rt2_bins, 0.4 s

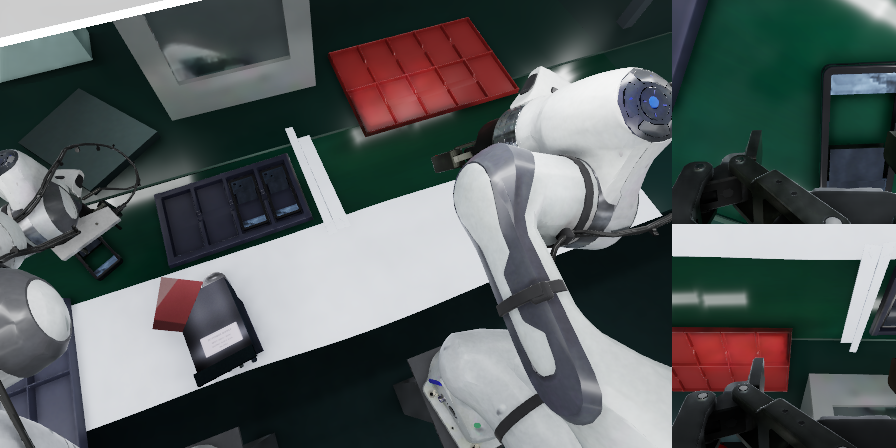R 350 -359 393, 47 0 -88, 0 100 0, 88. L 602 408 64, 0 2 -100, -43 90 1, 88. Camera 65 -22 957, 38 -14 -91, -34 -94 0

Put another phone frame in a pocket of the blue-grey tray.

0 128 128 128 128 128 128 0 128 147 119 128 127 133 0
